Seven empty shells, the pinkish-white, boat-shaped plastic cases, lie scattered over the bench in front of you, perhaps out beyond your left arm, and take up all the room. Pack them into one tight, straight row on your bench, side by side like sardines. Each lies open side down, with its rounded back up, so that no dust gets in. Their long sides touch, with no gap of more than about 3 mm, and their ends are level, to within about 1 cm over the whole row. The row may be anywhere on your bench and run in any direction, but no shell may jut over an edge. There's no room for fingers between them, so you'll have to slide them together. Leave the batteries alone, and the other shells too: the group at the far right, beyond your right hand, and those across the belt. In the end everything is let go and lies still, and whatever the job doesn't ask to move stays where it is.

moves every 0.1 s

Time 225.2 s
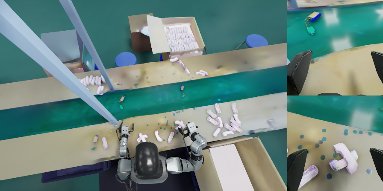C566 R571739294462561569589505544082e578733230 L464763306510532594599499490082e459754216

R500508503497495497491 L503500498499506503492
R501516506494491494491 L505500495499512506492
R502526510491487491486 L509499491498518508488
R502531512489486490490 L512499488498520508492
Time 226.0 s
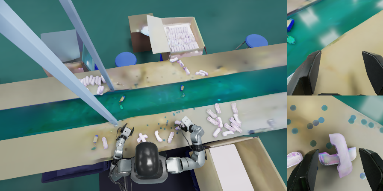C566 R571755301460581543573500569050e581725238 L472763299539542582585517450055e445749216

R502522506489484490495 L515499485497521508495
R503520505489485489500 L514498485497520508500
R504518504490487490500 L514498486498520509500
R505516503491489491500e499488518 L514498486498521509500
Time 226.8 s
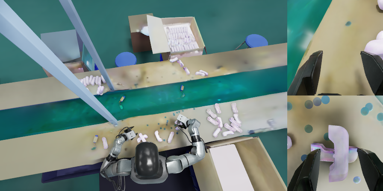C566 R572764304466592521556502583047e581719247 L482762288563558551543528414052e433740223

R500496503 L511501486497520510500
R500496503 L511500486497520510500
R500496503e502492501 L511500486497520510500
R500497502e502491501 L510501486497520510500
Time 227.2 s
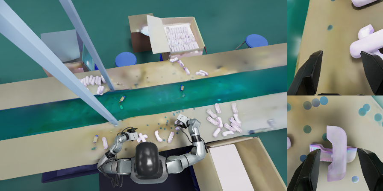C566 R572763304466592522556501583047e581719247 L487762283567567532516529406052e430736231

L509502486497520511500
L509502486497519511500
L507502488497519511500
L506502488497519511500
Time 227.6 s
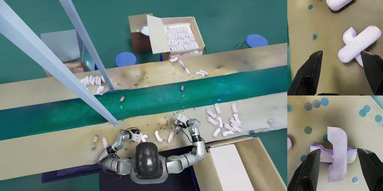C566 R571763304466591522556501583047e582718247 L491761278564576513487527405052e429733240

L504503490497519511500
L503503492497519511500
L502502494497519511500
L502502494497519511500
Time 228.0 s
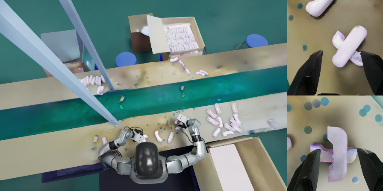C566 R571763304466591522556502583047e582717247 L493762274555584495460520411052e431730249

L501502495497519511500
L501502496497519511500e510486526
Re501494501 L501501498498520511500e511483526
Re501494501 L500502496496520511500
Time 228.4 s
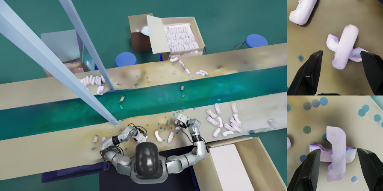C566 R572763304466591522556501583047e582717247 L493762272540590481436512424052e435726259

L500502496496519510500
L500500498497519510500
L500499501499516509500e514484518
L500499502499513508500e512482516
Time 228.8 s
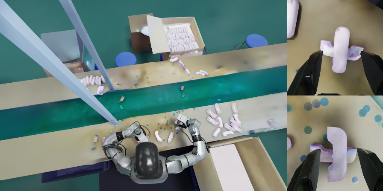C566 R571763304466591522556501583047e582716247 L493762270523593470419501441052e440724265

L499499500498507504500
hold
L501497503
L501497505
